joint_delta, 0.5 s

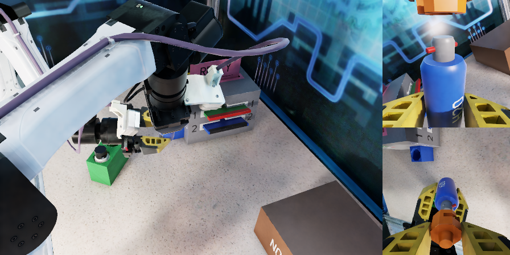R joints 28 103 115 -81 -19 38, 318 -75 264, 14 44 -89, -8 -89 -45, 26. L joints -57 104 42 62 -36 28, 330 -33 182, 93 -38 0, -33 -82 -47, 34. Camera 160 -514 658, 32 67 -67, 91 -41 3

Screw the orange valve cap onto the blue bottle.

R506487465528505506474 L500500500500500500466
